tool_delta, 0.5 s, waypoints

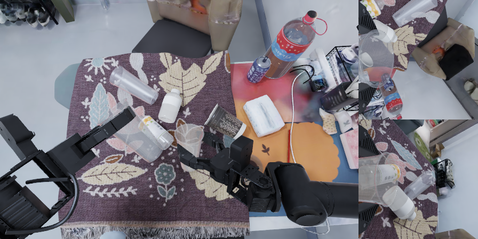R 28 618 149, -65 48 59, 75 33 57, 79. L -135 448 166, 47 52 72, 71 -70 4, 79. Camera 761, 0 94 33, 100 0 0

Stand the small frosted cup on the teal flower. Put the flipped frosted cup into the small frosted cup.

R471438501519522473486 L440554475465503556484
